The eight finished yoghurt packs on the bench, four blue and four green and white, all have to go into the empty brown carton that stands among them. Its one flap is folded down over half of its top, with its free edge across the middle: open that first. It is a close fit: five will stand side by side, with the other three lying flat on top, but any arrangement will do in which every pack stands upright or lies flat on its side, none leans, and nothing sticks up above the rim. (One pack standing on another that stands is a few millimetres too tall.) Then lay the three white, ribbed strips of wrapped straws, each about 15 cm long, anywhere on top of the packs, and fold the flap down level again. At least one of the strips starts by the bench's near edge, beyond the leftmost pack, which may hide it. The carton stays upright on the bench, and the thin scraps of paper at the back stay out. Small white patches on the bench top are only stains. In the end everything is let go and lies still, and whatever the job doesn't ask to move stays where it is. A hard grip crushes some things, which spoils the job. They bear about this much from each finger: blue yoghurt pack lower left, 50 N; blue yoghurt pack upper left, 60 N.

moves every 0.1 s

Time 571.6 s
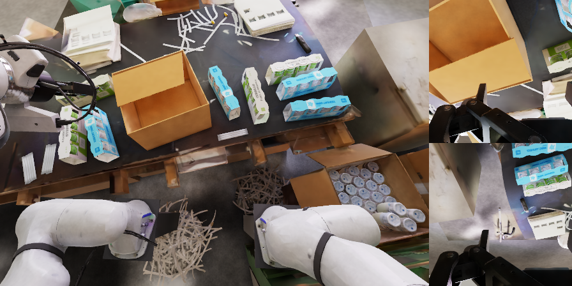C569 R654540325503586551400500506088e580547221 L400612338501587548400498506088e404570186

R489507508497498500500 L509511505500496500460
R478513516494496500500 L517522511500492500460
R472516520492495500500 L522527514501490500460
R467519524491495500500 L526532517501489500460
R466521524490495499500 L527534518501488500460
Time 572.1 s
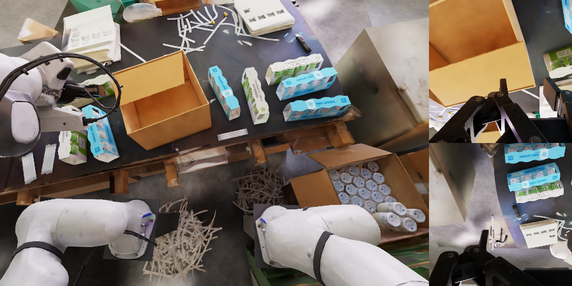C569 R646545331500589545400500500088e579546224 L406620341497587548400498497038e407567190

R464522524490495500500 L527534519501487500460
R463522522489496500500 L526535520501487500469
R463522521489496500500 L525535520501486499484
R464522520489496499500 L525535521501486499495
R464523519489496499500 L525535521500486499500
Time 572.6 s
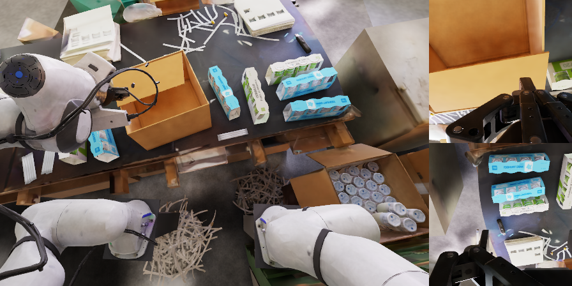C569 R632554340496594533400499492088e577545229 L417633347488587548402498480000e413559199

R464524518489496498500 L526535521500487499500
R465524517489496498500 L526535521500487499500
R465524516490497498500 L525531521501487499500
R465524515492498498500 L524528522501488499500
R465524515493498498500 L523525522501489499500
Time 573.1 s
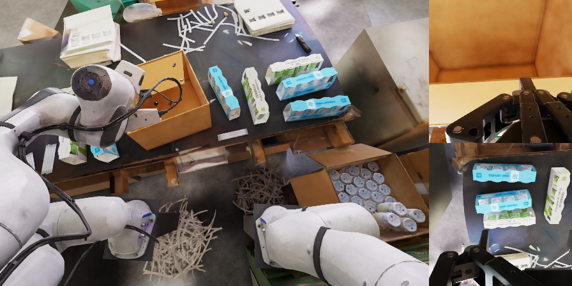C569 R618564348494597522401498485088e575544234 L427647353481587546406498465000e423551213

R465524514495498498500 L515516517501492499500
R465524515497499497500 L508507513501496500500
R466525516498499497500 L502500509
R465526515499499497500 L499496507
R464526514499499497500 L499495505
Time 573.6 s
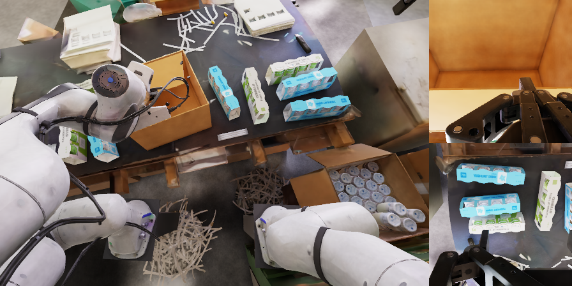C569 R604574355494598517402497481088e574543235 L430651355480588544408498461000e426549220

R464526513499499497500 L499495505
R464526511 L499496504
R464526510499499497500 L499498503
R464526510499499498500
R464526509499498498500
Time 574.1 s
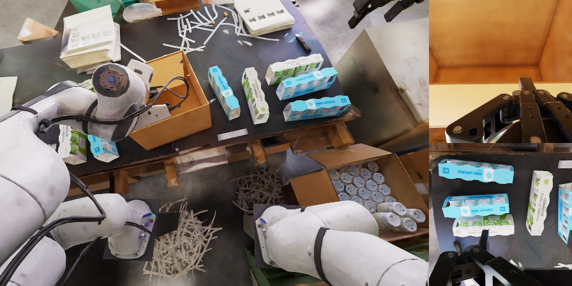C569 R590584360495599513402498478088e572543236 L430650357479587545408498460000e427549220

R464526510
R464526511500499497500
R464527511500499497500
R464527512499499497500
R464528512499499497500
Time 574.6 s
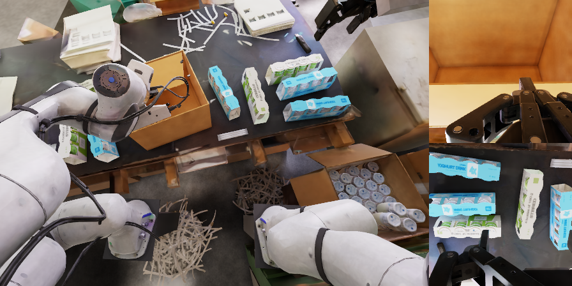C569 R577594364495599512403498475088e571543237 L430650357479587545408498460000e427549220

R465528514499499498500
R464528514499499498500
R464528514499499498500
R462527514499499499500
R461527515499499499500
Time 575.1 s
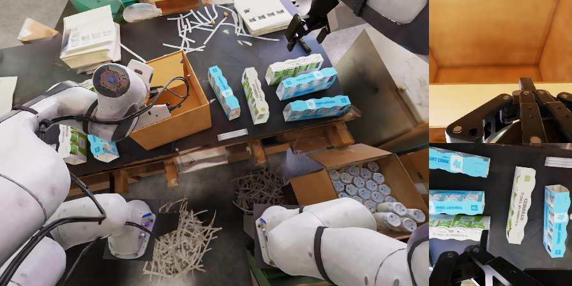C569 R563606368497600509404500471088e569543242 L430650357479587545408498460000e427549220

R460527515499499500500
R459527515499499500500
R458527515499499501500
R458527515499500501500
R458527515498500501500
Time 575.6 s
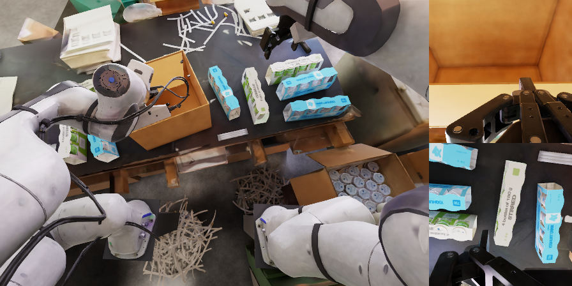C569 R549617373499600506406501467088e564543249 L430650357479587545408498460000e427549220

R458528515498500501500
R457527515498499502500
R457527516
R457526517499500501500
R458525517499500501500
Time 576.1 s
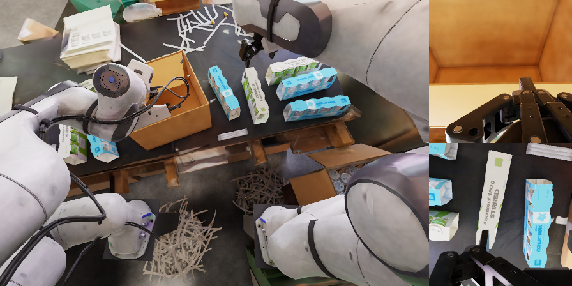C569 R536629377499600504407501464088e559544257 L430650357479587545408498460000e427549220

R457524518498499501500
R457524519
R459522520498500501500
R468515517
R471512516
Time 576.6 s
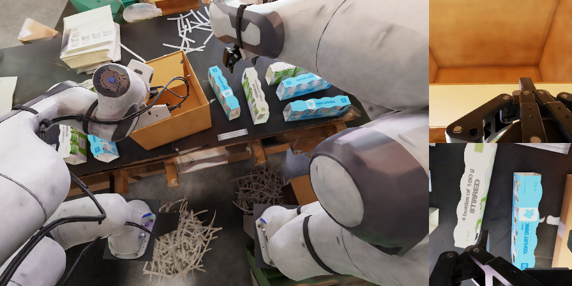C569 R523640380500600501408500461088e553546266 L430650357479587545408498460000e427549220

R474509514500501501500
R476507512
R477506511
R479505510500501502500
R481504510
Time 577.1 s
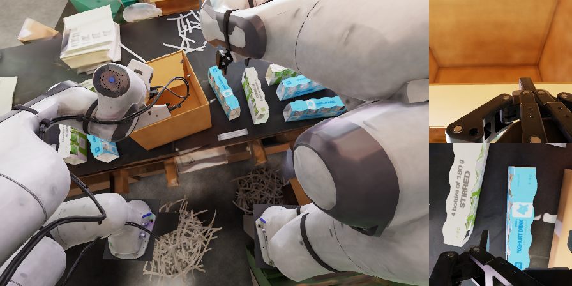C569 R518644383500600500408500460088e550548270 L430650357479587545408498460000e427549220

R483503509
R484503509
R485502508
R485501508500501501500
R485501508
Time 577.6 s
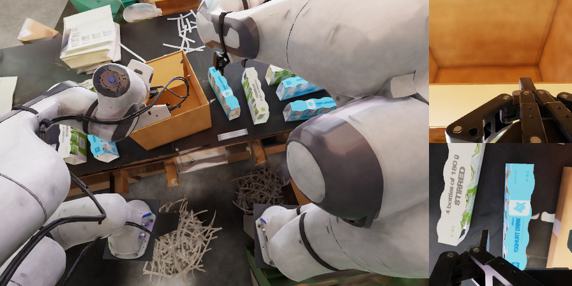C569 R515646384500600500409500459088e549549272 L430650357479587545408498460000e427549220

R487499507
R489498506
R491497505
R491497505500502502500
R491497505500503502500
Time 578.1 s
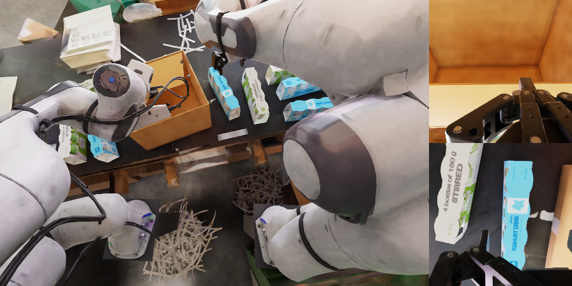C569 R514646385500600500409500459088e548550273 L430650357479587545408498460000e427549220

R493498504
R495499503
R498500501
hold
hold
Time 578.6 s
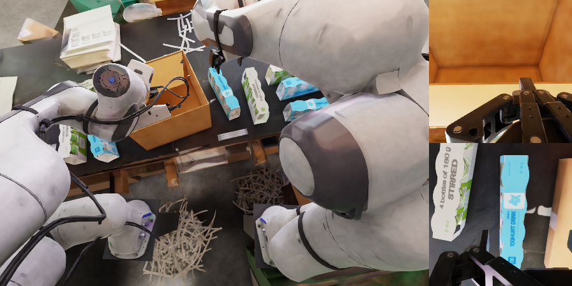C569 R512646386499600500408499461088e547550274 L430650357479587545408498460000e427549220

R502499498
R502499498
R502499498
R501499499
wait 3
R497512506 L497512506
